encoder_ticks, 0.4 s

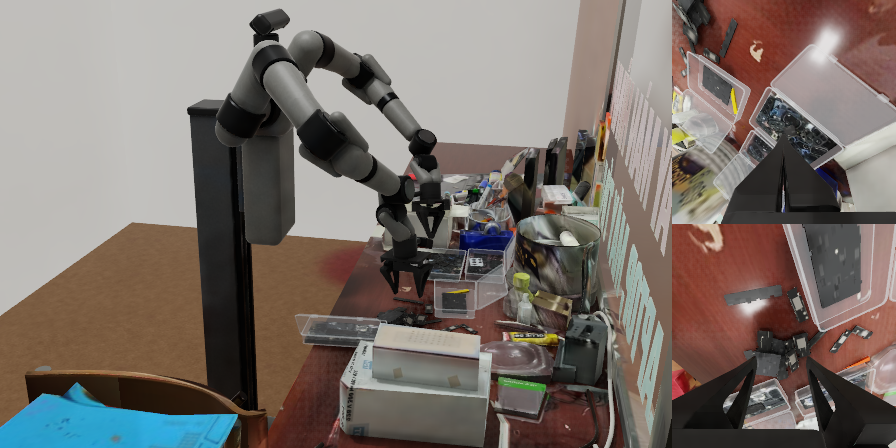R joints -59 39 -89 -101 44 58 -5, 397 -138 64, 10 -3 -99, 94 -34 10, 61. L joints -53 59 -78 -98 -33 -23 -34, 424 152 99, 9 -37 -93, -52 78 -36, 0. Torso joints 680. Base. Camera 563 -1764 824, -19 92 -34, 98 20 0
1381,2493,1037,899,2545,2704,1996,61,1445,2716,1163,936,1672,1790,1664,0,680,0,0,2048

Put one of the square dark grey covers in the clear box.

1427,2571,1046,839,2625,2710,2129,61,1445,2716,1163,937,1672,1790,1664,0,680,0,0,2048
